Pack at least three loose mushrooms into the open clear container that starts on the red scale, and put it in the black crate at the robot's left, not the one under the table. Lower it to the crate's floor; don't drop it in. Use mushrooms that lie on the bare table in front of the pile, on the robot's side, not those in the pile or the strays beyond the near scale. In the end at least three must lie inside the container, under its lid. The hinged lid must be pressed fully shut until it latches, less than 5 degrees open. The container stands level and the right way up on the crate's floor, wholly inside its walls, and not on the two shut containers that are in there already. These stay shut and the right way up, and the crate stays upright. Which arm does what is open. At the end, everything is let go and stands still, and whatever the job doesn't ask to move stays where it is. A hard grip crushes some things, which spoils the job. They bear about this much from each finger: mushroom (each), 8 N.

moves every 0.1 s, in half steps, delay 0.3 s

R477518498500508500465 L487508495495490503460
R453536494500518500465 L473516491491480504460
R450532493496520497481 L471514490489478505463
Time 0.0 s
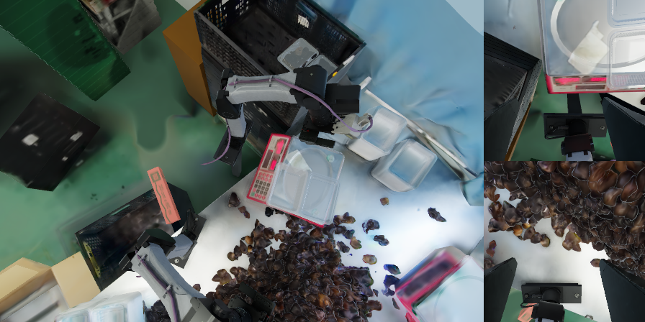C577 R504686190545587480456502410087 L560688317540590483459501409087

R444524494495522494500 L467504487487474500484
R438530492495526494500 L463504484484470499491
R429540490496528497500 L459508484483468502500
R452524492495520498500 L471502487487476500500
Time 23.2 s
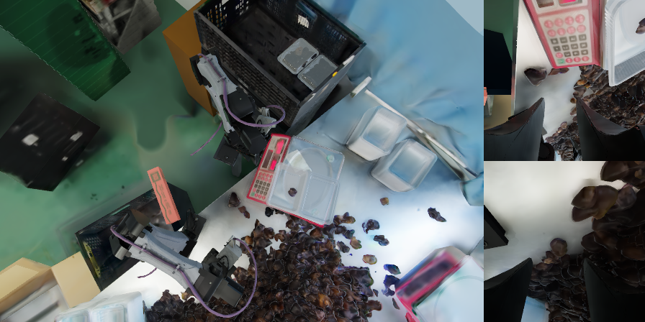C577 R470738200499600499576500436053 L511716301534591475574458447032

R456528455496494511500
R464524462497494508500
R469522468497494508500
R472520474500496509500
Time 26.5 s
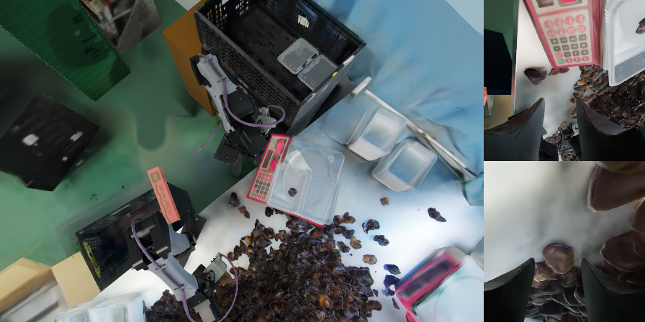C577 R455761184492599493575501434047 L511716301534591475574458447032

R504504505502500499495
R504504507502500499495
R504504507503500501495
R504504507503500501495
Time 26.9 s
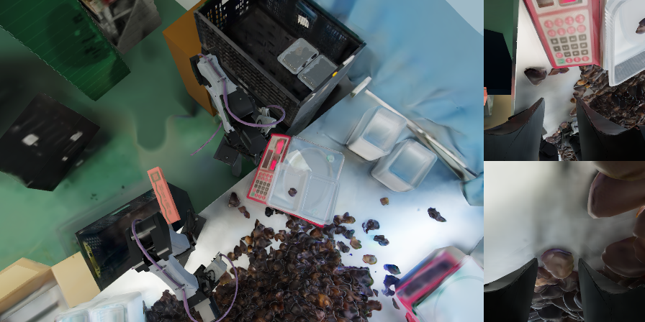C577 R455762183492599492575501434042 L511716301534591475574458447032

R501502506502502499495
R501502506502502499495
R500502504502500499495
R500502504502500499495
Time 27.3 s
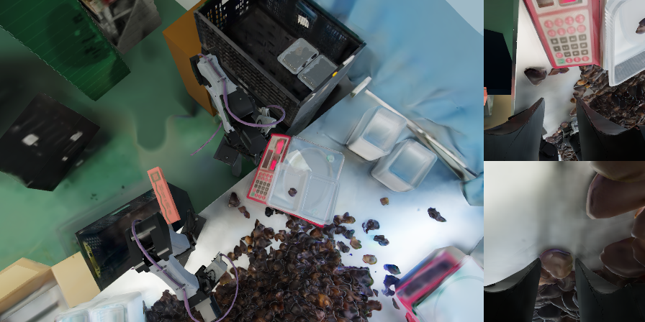C577 R455762183491599491575501434034 L511716301534591475574458447032

R500502504502500499495
R500502504
R500502504
R500502504
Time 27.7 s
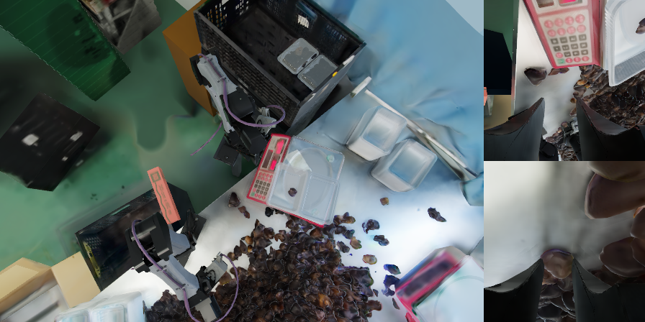C577 R455762183492599491575500434028 L511716301534591475574458447032

R500502504
R500490504
R500478504
R504452498
R512428483494500496500
R522396463485500492500
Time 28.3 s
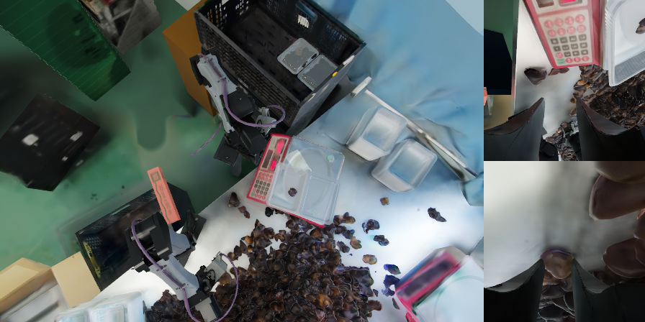C577 R455762184491599492575501434027 L511716301534591475574458447032

R525376452480500490500
R523380455480500490500
R522390458481500489500
R520424464482500491500
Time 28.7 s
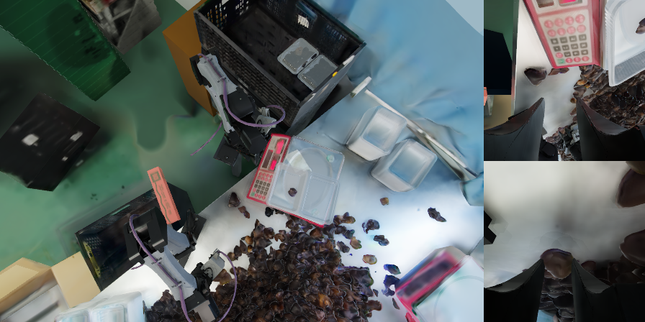C577 R452754189488599501574510434027 L511716301534591475574458447032

R518450464483498493500
R513466471486500494500
R513468471487498495500
R512468470486498494500
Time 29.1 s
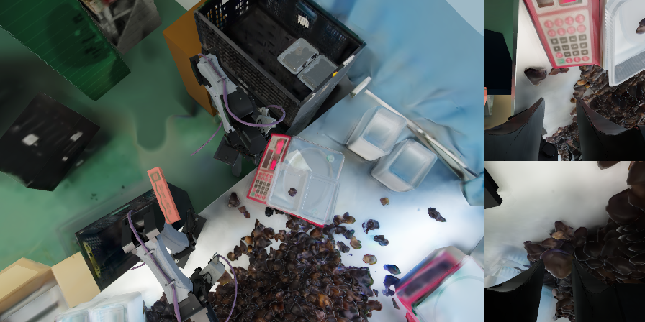C577 R454742187490599498574507433027 L511716301534591475574458447032

R512468470486498494500
R509476478489500496500
R504486485492500497500
R500492491
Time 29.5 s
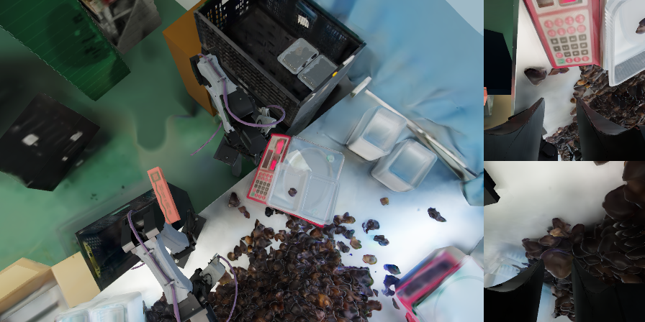C577 R454740186491599497574505433027 L511716301534591475574458447032

R498496496
R498498496
hold
hold
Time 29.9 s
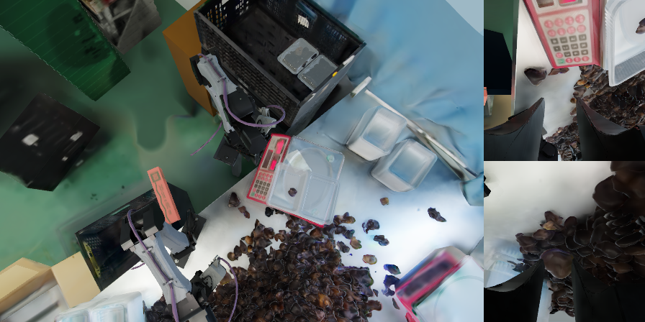C577 R455738184492599494574502433027 L511716301534591475574458447032

R519490520500498500500
R538482541503498496500
R543480546
R544480550504506494500
R549480559505508493500
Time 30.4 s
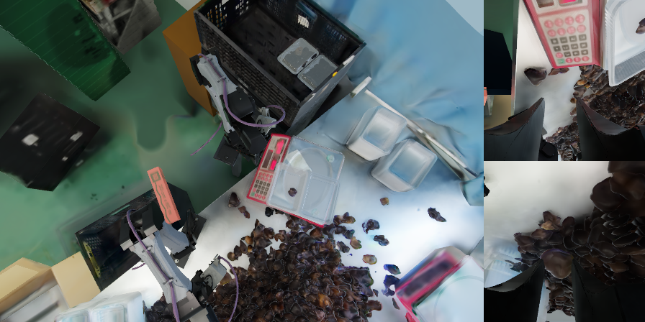C577 R457737186493599493576501436027 L511716301534591475574458447032

R555478567507510492500
R539486552505514493500
R540488554507514492500
R543486561509512496500
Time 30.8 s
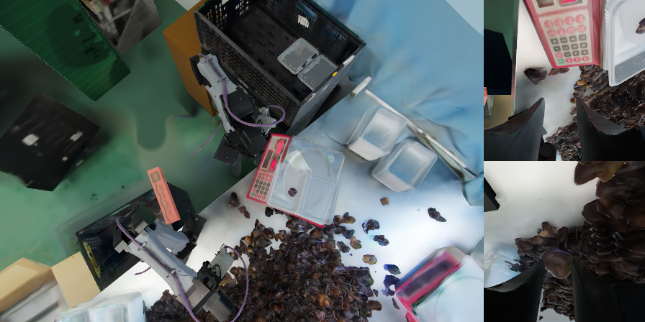C577 R465733193494600493580501440027 L511716301534591475574458447032

R552480570511510495500
R538490555511514495500
R534490557512514497500
R540486563512512497500
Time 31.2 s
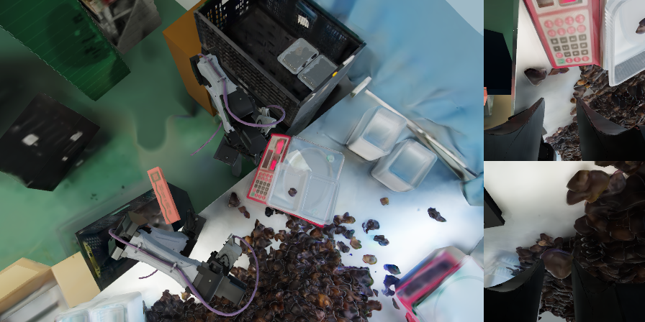C577 R473729201498600494580498441027 L511716301534591475574458447032

R551482573512508497500
R535490558510510497500
R533490558511512499500
R538486564511510499500
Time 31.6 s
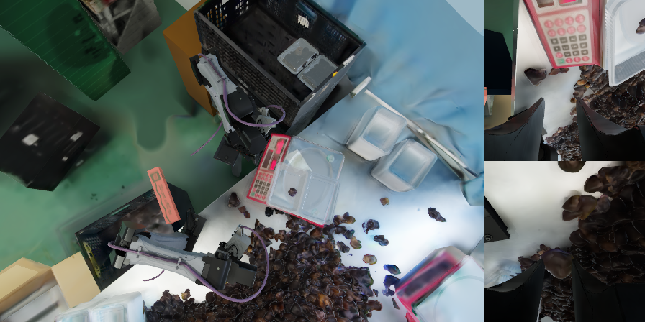C577 R481725210501600496580497440027 L511716301534591475574458447032

R549482572511508499500
R534490557512510501500
R533492558510510502500
R538490564510508502500
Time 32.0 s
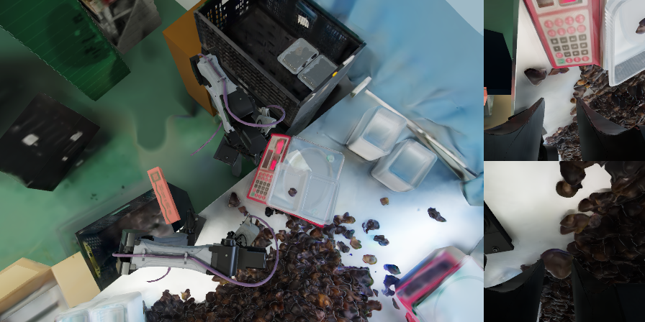C577 R488722218504600499580496441027 L511716301534591475574458447032

R548488575511506499500
R532496556510506502500
R533498558510506502500
R542498564511506499500
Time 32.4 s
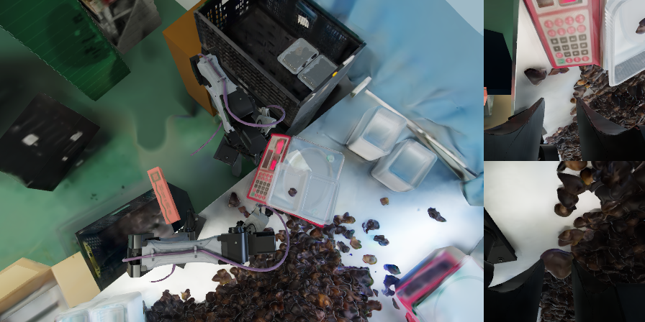C577 R496719227506600501580496440027 L511716301534591475574458447032

R553498576511504499500
R535502558509504500500
R536504560509506500500
R542504564509504500500
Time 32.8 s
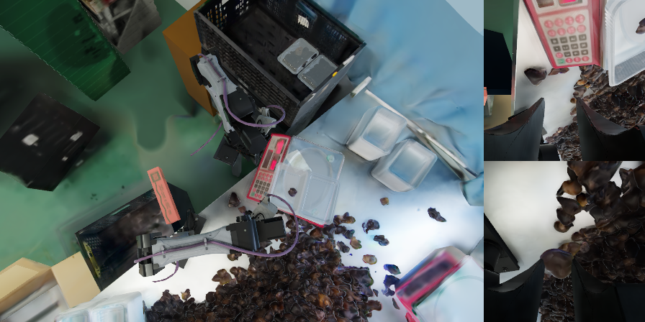C577 R503717235508600504580496441027 L511716301534591475574458447032

R555506576511504499500
R538510559510504502500
R536510560510504502500
R541508567509502500500
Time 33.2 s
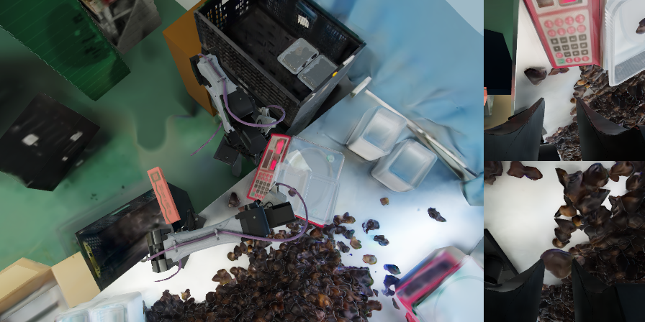C577 R510716243511599506580495441027 L511716301534591475574458447032

R551510577509502500500
R534512561508502503500
R536512560507502501500
R543510566509502500500
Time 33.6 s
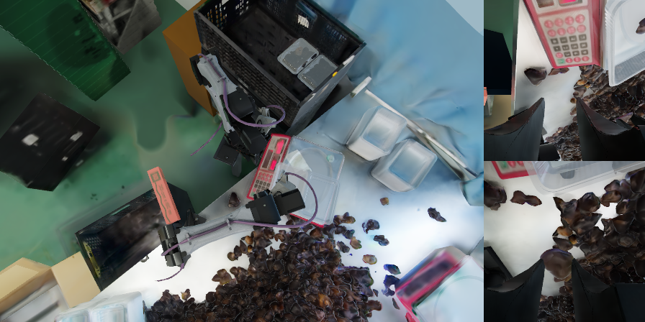C577 R519716253513599509581495441027 L511716301534591475574458447032

R551512577509500500500
R534516561508502503500
R534516561508502503500
R541512567507502501500
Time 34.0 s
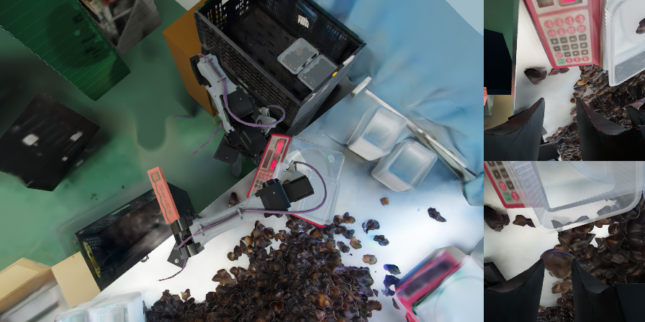C577 R527716262516598512581494442027 L511716301534591475574458447032

R549512576509500500500
R529520559507500505500
R528524557505502506500
R535524563506502504500
